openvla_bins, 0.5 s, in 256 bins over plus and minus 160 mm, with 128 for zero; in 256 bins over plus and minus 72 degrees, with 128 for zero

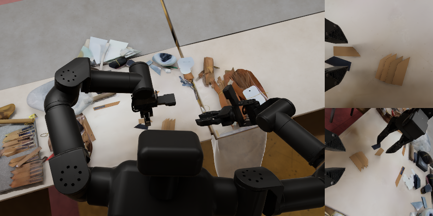R 168 48 1233, -76 15 63, 49 -50 71, 33. L -72 50 1306, -1 38 92, 18 91 -38, 46. Camera 1295, 2 -34 -94

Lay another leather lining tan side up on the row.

128 128 128 128 128 128 80 126 127 130 129 129 132 110
